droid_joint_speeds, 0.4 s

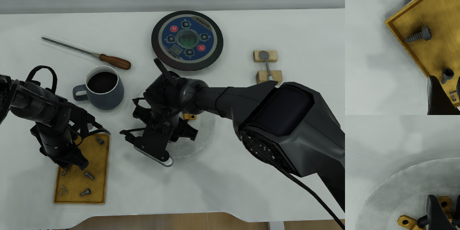R joints 44 147 -98 -2 44 -108, 319 21 46, 0 0 -100, 43 90 0, 26. L joints -12 129 -54 12 27 12, 271 254 37, -14 10 -98, -61 -79 1, 26. Camera 8 34 863, 41 -4 -91, -5 -100 2

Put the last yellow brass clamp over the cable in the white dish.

[-0.07, -0.13, 0.14, 0.02, 0.01, 0.45, 0.74, 0.00, 0.00, 0.00, 0.00, 0.00, 0.00, 0.74]
